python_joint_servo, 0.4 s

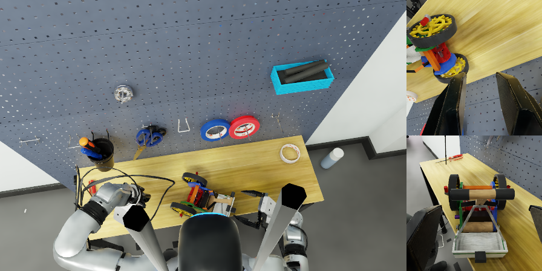R joints -1 -29 -5 9 23 -14 73, 209 -124 166, 38 91 -18, 92 -38 -1, 81. L joints -84 93 -81 -17 83 -57 5, 244 189 201, 22 -26 -94, 53 84 -11, 27. Camera 6 17 1128, 43 -3 -90, -4 -100 1
right.servo_j([-0.013, -0.513, -0.089, 0.159, 0.404, -0.251, 1.275])
right.gripper.move(0.081)
left.servo_j([-1.465, 1.616, -1.406, -0.296, 1.443, -0.989, 0.086])
left.gripper.move(0.027)

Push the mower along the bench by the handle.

right.gripper.move(0.082)
left.servo_j([-1.462, 1.680, -1.398, -0.309, 1.588, -0.968, 0.266])
left.gripper.move(0.028)
